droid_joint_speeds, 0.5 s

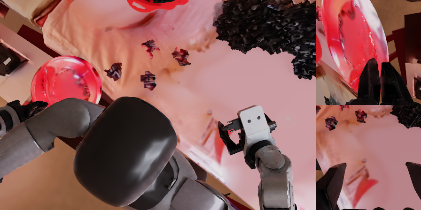R joints -10 -60 -19 -52 65 76 26, 202 -110 155, 37 61 -70, 85 -53 -1, 74. L joints 80 33 33 -4 79 -46 38, -33 274 52, 67 -18 -72, -70 17 -69, 2. Camera -13 -57 1072, 14 11 -98, 61 -80 0

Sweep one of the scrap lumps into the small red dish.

[-0.29, -0.09, 0.46, 0.09, 0.06, -0.16, -0.13, 0.10, 0.01, 0.01, -0.09, 0.15, 0.33, 0.08, 0.32, 1.00]
